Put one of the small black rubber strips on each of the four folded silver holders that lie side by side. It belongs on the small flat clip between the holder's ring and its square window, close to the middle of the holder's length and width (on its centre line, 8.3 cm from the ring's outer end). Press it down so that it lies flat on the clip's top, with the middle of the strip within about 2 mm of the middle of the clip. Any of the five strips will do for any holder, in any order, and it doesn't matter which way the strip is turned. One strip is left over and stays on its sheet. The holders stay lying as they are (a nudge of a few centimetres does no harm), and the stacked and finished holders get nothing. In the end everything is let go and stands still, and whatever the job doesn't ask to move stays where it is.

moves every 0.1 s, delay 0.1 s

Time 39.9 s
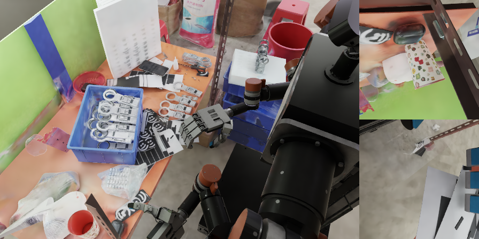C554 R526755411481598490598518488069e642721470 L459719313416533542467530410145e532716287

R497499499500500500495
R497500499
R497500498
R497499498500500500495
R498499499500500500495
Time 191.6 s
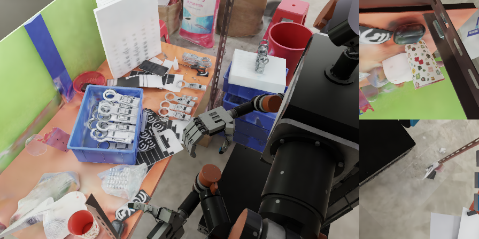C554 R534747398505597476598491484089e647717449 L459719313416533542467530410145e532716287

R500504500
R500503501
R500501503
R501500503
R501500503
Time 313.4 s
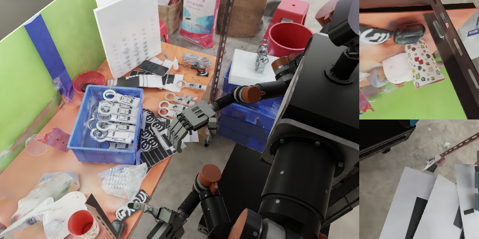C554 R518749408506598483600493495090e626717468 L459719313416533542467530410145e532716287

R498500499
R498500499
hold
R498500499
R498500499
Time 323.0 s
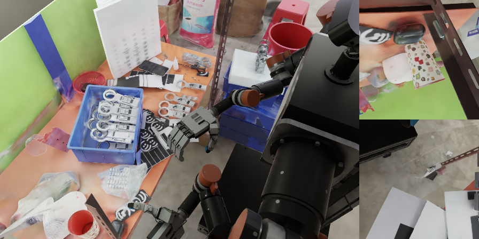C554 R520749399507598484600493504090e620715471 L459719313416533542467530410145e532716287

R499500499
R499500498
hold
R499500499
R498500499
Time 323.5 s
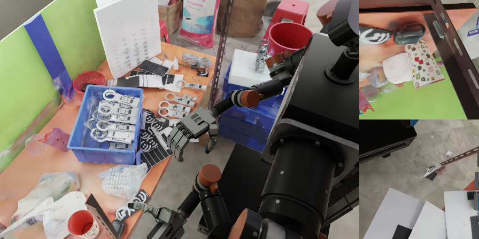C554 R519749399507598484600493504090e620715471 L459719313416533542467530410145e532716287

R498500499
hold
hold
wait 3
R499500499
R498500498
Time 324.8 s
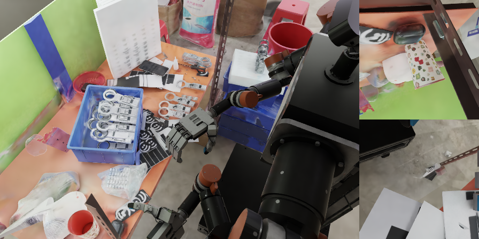C554 R518749398507598484600493504089e618714471 L459719313416533542467530410145e532716287

R498500498
R498500499
hold
hold
hold
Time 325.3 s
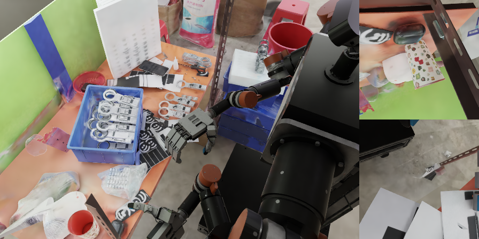C554 R517749397507598484600493505089e617714470 L459719313416533542467530410145e532716287

hold
R500498500
R501495499
R501494502
R500494506
R500497510
R501499511
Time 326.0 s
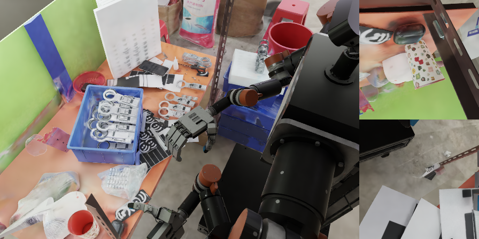C554 R517747400507598484600493505089e618714471 L459719313416533542467530410145e532716287

R502499511
R502499510
R501499506
R500500505
R501500506
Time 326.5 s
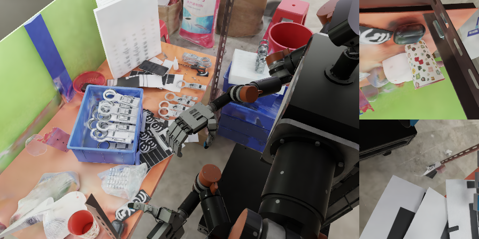C554 R518747404508598484600493505089e619715474 L459719313416533542467530410145e532716287

R501500507
R501500506
R501500506
R501501505
R500501504
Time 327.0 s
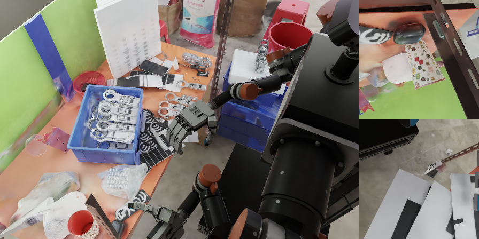C554 R519747407508598484600493504089e620715477 L459719313416533542467530410145e532716287

R500500504
R501499504
R501500502
R500501502
R500501503
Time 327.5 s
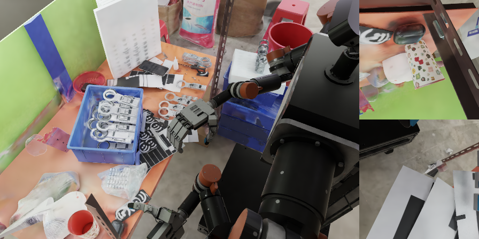C554 R519747409507598484600493505089e620715479 L459719313416533542467530410145e532716287

R500500503
R500500502
R500501502
R500501502
R500500502
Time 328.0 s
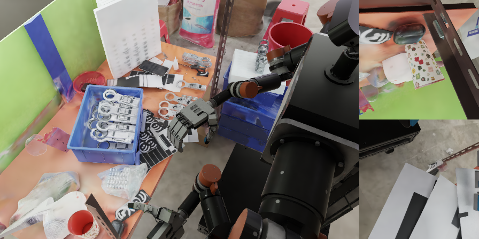C554 R519747410508598484600493504089e620715480 L459719313416533542467530410145e532716287

R501500502
R501500503
R500501503
hold
R500501500
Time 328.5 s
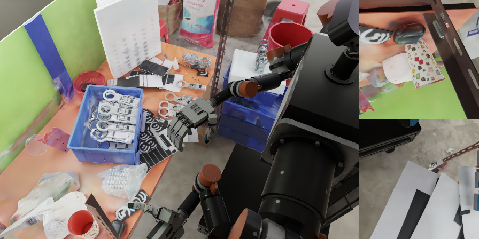C554 R519748411507598484600493505089e621715481 L459719313416533542467530410145e532716287

R500502500
hold
Re501501495
Re501501495
hold
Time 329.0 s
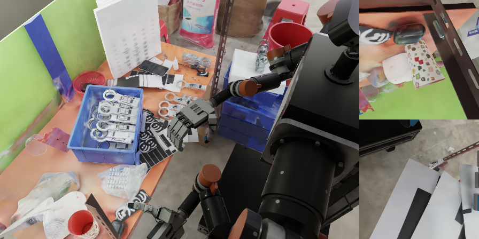C554 R519748411508598484600493504089e621715481 L459719313416533542467530410145e532716287

hold
hold
hold
hold
hold
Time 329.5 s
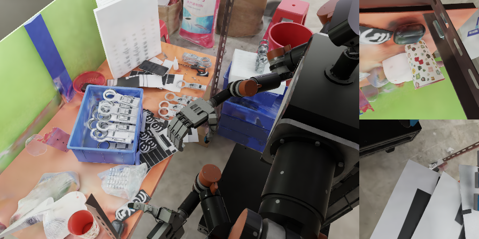C554 R519748411507598484600493504089e621715481 L459719313416533542467530410145e532716287

R499500500
R498501500
hold
hold
R500501500
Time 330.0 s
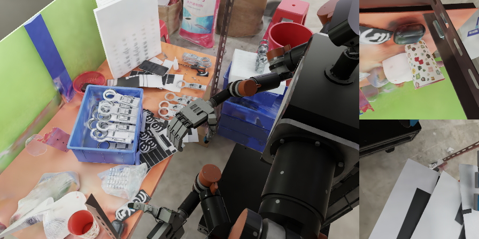C554 R519748411507598484600493504089e620715481 L459719313416533542467530410145e532716287

R501501501
hold
hold
R501500501
R502500502
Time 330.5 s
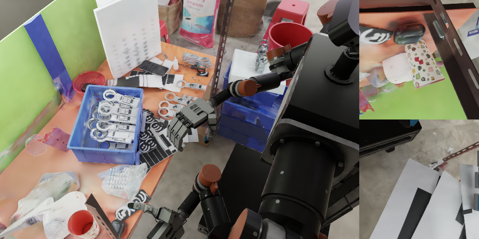C554 R519749411507598484600493505089e621715481 L459719313416533542467530410145e532716287

R502500502
R502500501
hold
hold
hold
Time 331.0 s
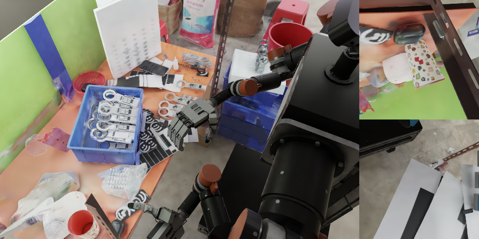C554 R520749412507598484600493505089e622715481 L459719313416533542467530410145e532716287

hold
hold
R501500501
hold
R501500501
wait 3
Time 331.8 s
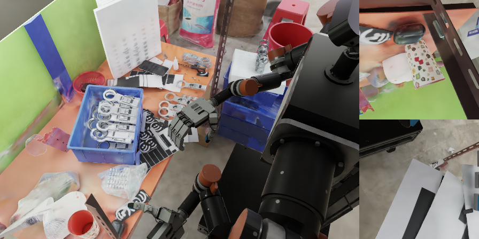C554 R520749412507598484600493505090e622716482 L459719313416533542467530410145e532716287

hold
R500499500
R499498499
R499497499
R500496500
R500497503501499501500
R501498506501499503500
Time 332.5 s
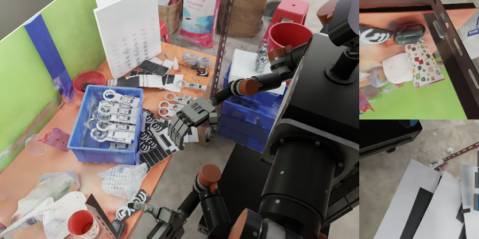C554 R520747412507599484600494505090e622715482 L459719313416533542467530410145e532716287

R501500508501499503500
R501503509502499503500
R500503508502500503500
R501502507501500502500e503501504
R501502506501499502500
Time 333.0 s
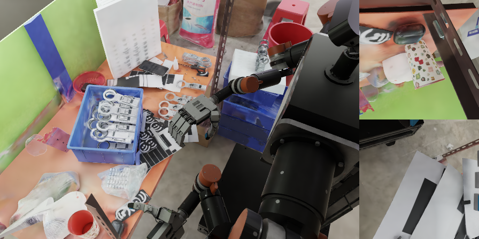C554 R520748417501599487600499506090e622715488 L459719313416533542467530410145e532716287

R500502505
R500502505501500502500
R500502505
R501502504500499502500e504501499
R500501504e504502496
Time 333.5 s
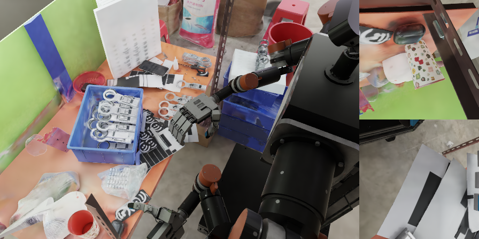C554 R520749419497599489600503507090e623715491 L459719313416533542467530410145e532716287

R501500503
R500501503501500501500
hold
R500501501
R500501502
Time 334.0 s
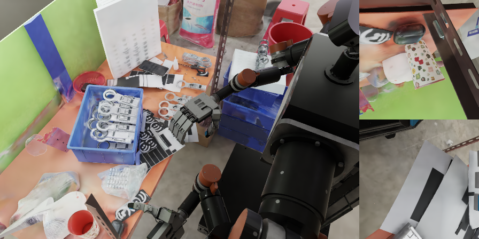C554 R521750420497599489600504507090e624715491 L459719313416533542467530410145e532716287

R500501502500500501500
R500501502e503502496
R501502502e503502495
R501501501500500501500
R500501502
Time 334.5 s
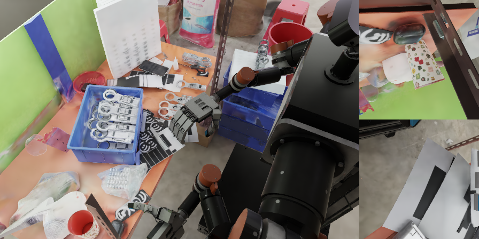C554 R521750421495599489600506507090e625715491 L459719313416533542467530410145e532716287

R500501502
R500501502
R500501502501499501500
R500501502
R500501502
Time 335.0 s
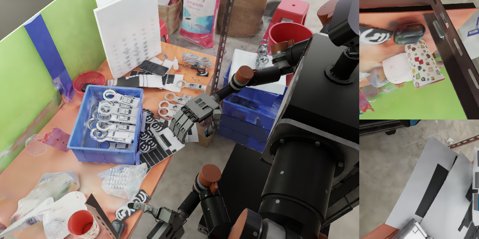C554 R521751422494599490599507508090e625715491 L459719313416533542467530410145e532716287

hold
hold
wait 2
R500500499500501500500
R500501498500502500500
R500502498
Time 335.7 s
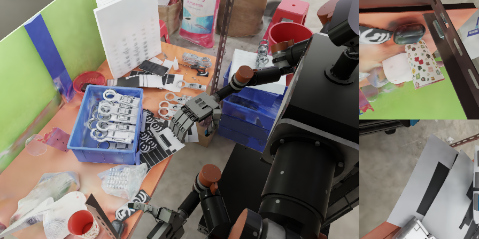C554 R521751422494599490600507507090e625715491 L459719313416533542467530410145e532716287

R500502500
hold
hold
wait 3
R500500499
R500501499
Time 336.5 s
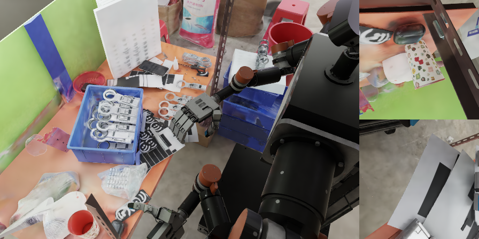C554 R521752422494599490600507507090e626716491 L459719313416533542467530410145e532716287

hold
hold
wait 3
R500499500
hold
R501498501
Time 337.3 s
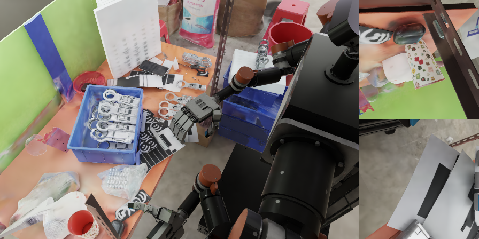C554 R521752422494599490600507507090e626716491 L459719313416533542467530410145e532716287

R502498501
R502499501
R502500501
R502500502
R502500502
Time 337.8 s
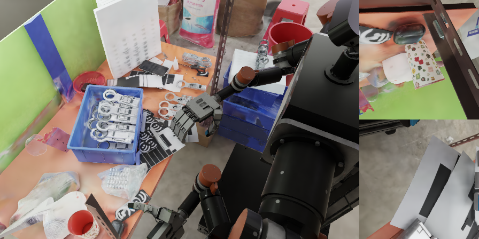C554 R522751423494599490600507507090e627716491 L459719313416533542467530410145e532716287

R502500501
R502499501
R501500501
hold
hold
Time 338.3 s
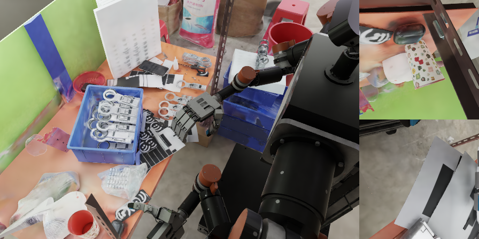C554 R522752423494599490600507507090e627716492 L459719313416533542467530410145e532716287

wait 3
R499500500
hold
R500501501
R500501501
R499501500
hold
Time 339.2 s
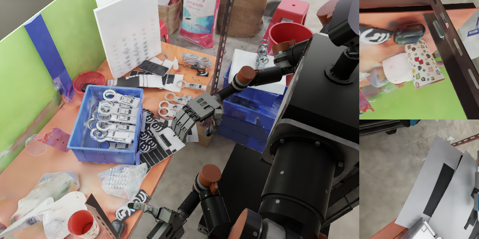C554 R522752423494599490600507507090e627716492 L459719313416533542467530410145e532716287

hold
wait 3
R500501500
hold
hold
hold
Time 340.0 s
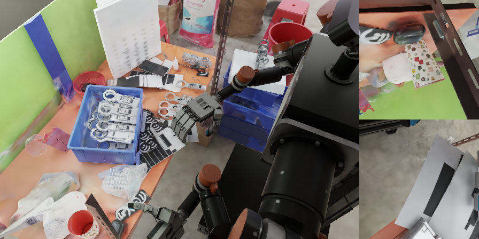C554 R522752423494599490600507507090e627716492 L459719313416533542467530410145e532716287

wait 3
R500501500
hold
hold
R500501500
hold
hold
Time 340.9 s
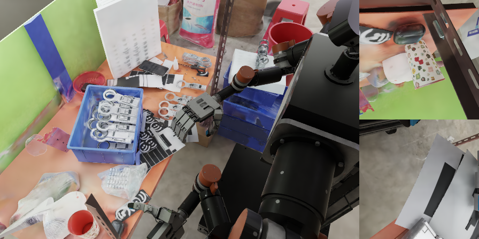C554 R522753423494599490600507507090e627716491 L459719313416533542467530410145e532716287

hold
hold
hold
R500501499
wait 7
R499500500
hold
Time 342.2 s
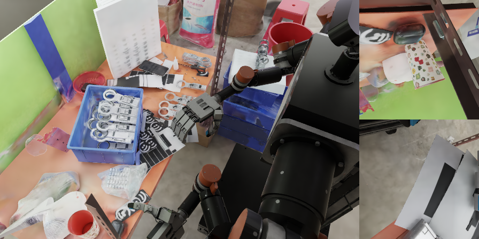C554 R522753423494599490600507507090e627716491 L459719313416533542467530410145e532716287

R499500499
hold
hold
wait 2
R498500499
R497499498
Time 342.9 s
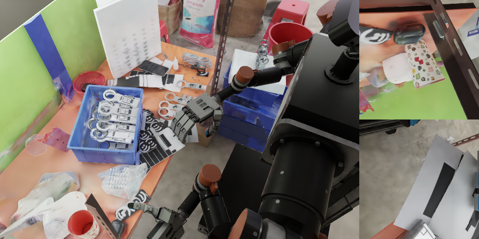C554 R521753423494599490600507507090e626716491 L459719313416533542467530410145e532716287

R498499498
R497500498500500500494
R497500498500500500493
R498499499
R498499499
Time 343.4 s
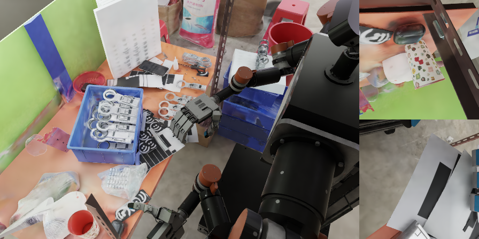C554 R520753422494599490600507507082e625716490 L459719313416533542467530410145e532716287

R497500498
R498500498
R498500498500500500494
R498500498500500500494
R498500498
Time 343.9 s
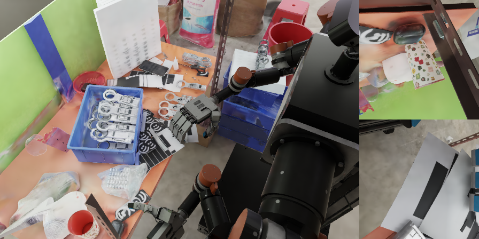C554 R519752421494599490600507507075e624715489 L459719313416533542467530410145e532716287

hold
R498500499
R498500499
R498500499
R498500499
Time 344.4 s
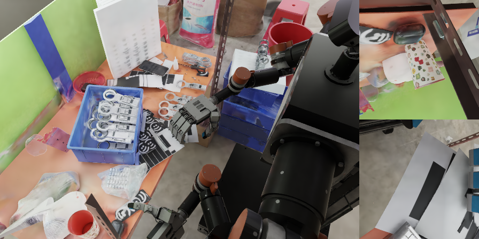C554 R518752420494599490600507507075e623715488 L459719313416533542467530410145e532716287

R498500499500500500494
R498500499500500501494
R498500499
R499500498
hold
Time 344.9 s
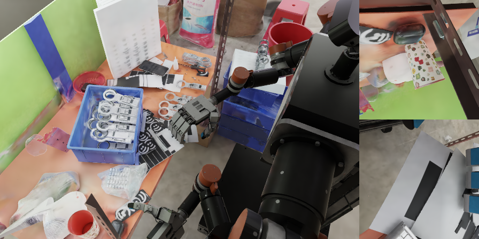C554 R517752420493599490600507507069e622715488 L459719313416533542467530410145e532716287

hold
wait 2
R500499500
R500498500
R500496500
R500495500
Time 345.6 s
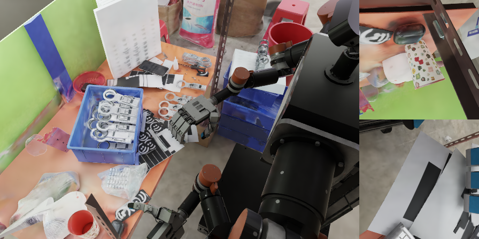C554 R517752419494599490600507507069e622715488 L459719313416533542467530410145e532716287

R500497501500500500508
R501498501500500500509
R502499502500500500513
R502500503500499500510
R502500502500499500505
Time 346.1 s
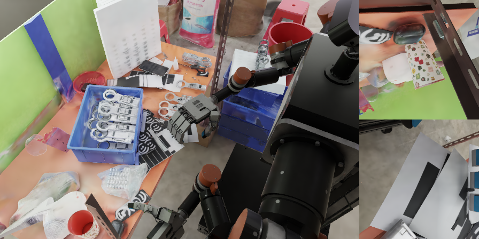C554 R518751420494599490599507507083e623715489 L459719313416533542467530410145e532716287

R502500502500500500507
R502500502500500500506
R502500502
R501500501
R501501501
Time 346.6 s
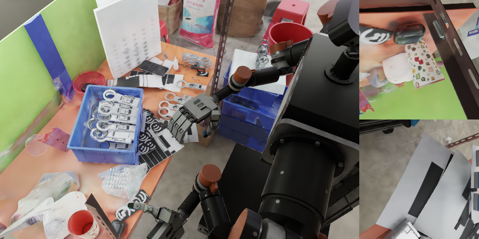C554 R519751421494599490599507508088e623715490 L459719313416533542467530410145e532716287

hold
R501500501
R502500502500499500500
R502500502
R501500502
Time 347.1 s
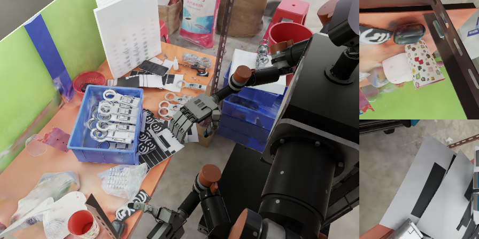C554 R520751422494599490599507508088e624715491 L459719313416533542467530410145e532716287

hold
R501500501
R502500502
R501500501
hold
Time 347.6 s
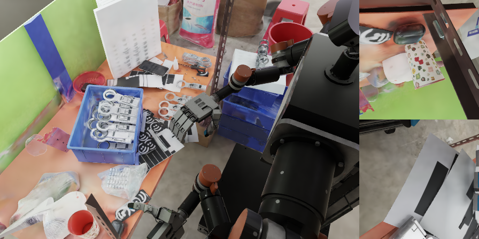C554 R520751422494599490599507508088e624715491 L459719313416533542467530410145e532716287

hold
hold
hold
hold
R500500499
R500501499
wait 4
R500500499
hold
R501501500
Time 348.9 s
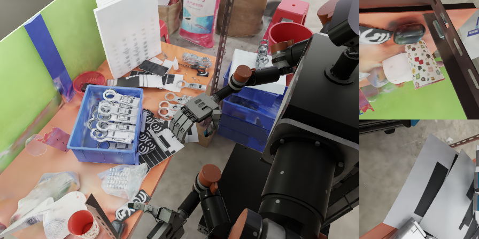C554 R520752422494599490599507508088e624715491 L459719313416533542467530410145e532716287

hold
R500501500
hold
hold
hold
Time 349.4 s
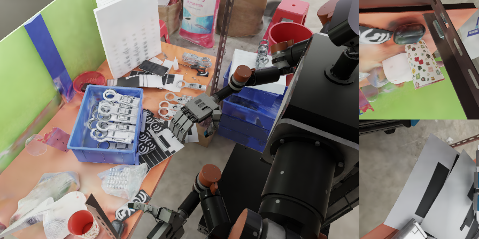C554 R520752422494599490599507508088e625715491 L459719313416533542467530410145e532716287

hold
hold
R500501500
hold
R500501500
R500502500
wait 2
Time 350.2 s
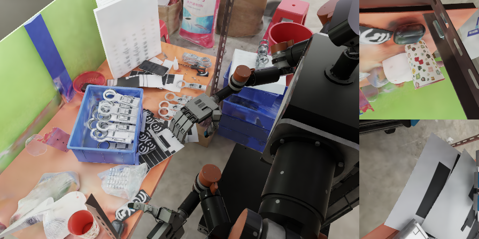C554 R520753422494599490599507508088e625715491 L459719313416533542467530410145e532716287

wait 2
R500499500499499499500
R500497500498499498500
R499497501497500498500
R500498500497500498500
R500498500497500498500
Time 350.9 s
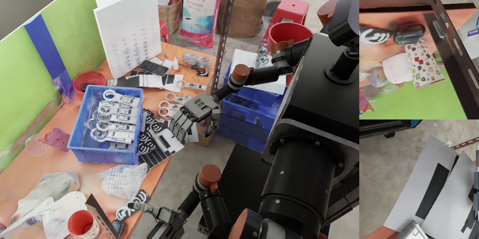C554 R520752422496599486599505509088e624715491 L459719313416533542467530410145e532716287

R499499500498500498500
R499499501
hold
hold
hold
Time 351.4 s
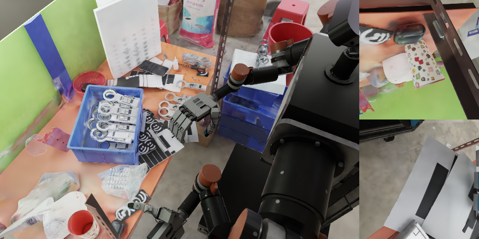C554 R520751422498599484600503509088e623714491 L459719313416533542467530410145e532716287

hold
R500500500500498500500
R500500502
R500499503500498500500
R500500502500497500500
hold
R500500501
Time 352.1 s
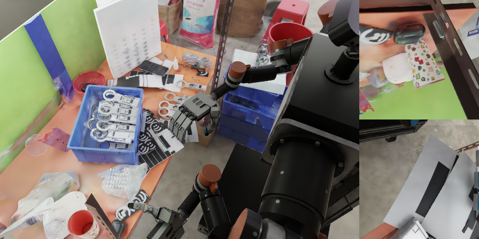C554 R520751423499599484599503512088e622714492 L459719313416533542467530410145e532716287

hold
R500501500
hold
hold
hold
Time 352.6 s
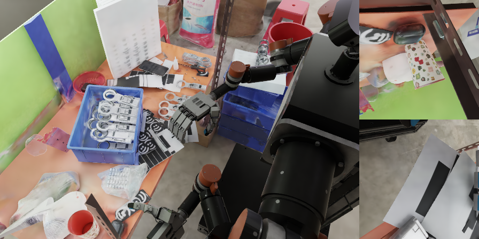C554 R520752423499599484599503512088e622714492 L459719313416533542467530410145e532716287

hold
hold
hold
R500501500
hold
R499501500
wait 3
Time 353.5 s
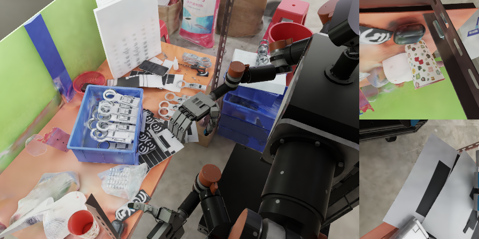C554 R520752423499599484599503512088e621714491 L459719313416533542467530410145e532716287

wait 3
R500500499
hold
R499500499
hold
R499500499500499500496
R499500499
R499499499
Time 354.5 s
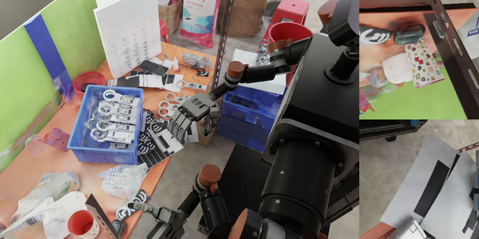C554 R519752423499599484599503513085e621713491 L459719313416533542467530410145e532716287

R499499499
R499500499
R499500498
R499499498500500500495
R499500499
